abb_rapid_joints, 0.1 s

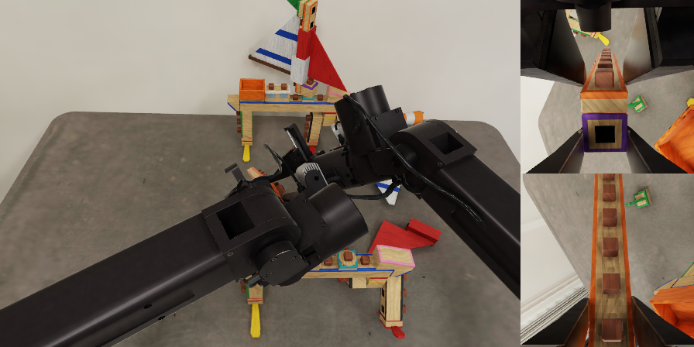R joints 30 97 102 -54 -29 76, 344 -17 280, 23 70 -68, -51 -51 -70, 31. L joints -62 107 115 -76 -49 4, 305 15 284, 76 15 -63, -50 -49 -72, 31. Camera 6 11 716, 65 0 -76, 2 -100 1
T_ROB_R: MoveAbsJ [29.6,96.9,102.1,-54.4,-29.3,76.2], vmax, fine, tool0;
T_ROB_R: g_MoveTo 31.1;
T_ROB_L: MoveAbsJ [-62.3,106.6,114.6,-76.4,-48.9,3.7], vmax, fine, tool0;
T_ROB_L: g_MoveTo 31.0;

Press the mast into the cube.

T_ROB_R: MoveAbsJ [31.1,95.1,98.2,-51.2,-31.4,78.8], vmax, fine, tool0;
T_ROB_R: g_MoveTo 0.0;
T_ROB_L: MoveAbsJ [-62.9,106.5,114.6,-73.3,-48.8,4.4], vmax, fine, tool0;
T_ROB_L: g_MoveTo 0.0;
